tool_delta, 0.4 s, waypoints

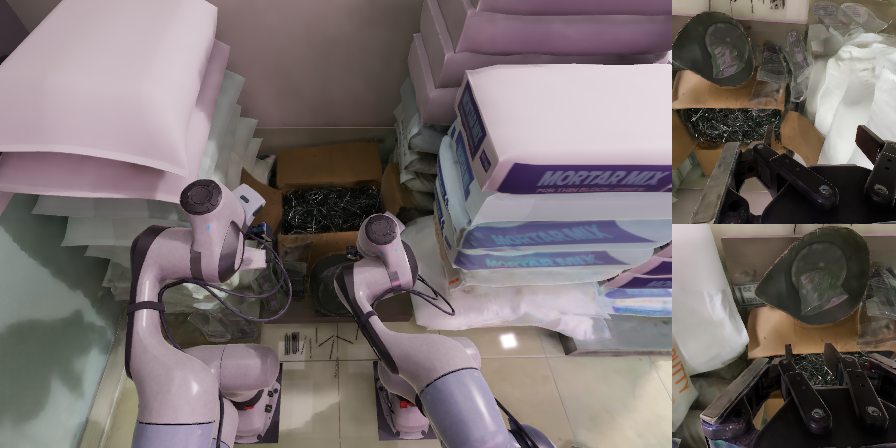R 113 936 497, 3 94 33, -100 4 -3, 40. L -222 792 460, -2 95 31, -100 1 -10, 88. Camera 1379, 1 84 54, 100 -2 0

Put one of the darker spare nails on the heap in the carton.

R575585582497524501501 L521549398496525489500
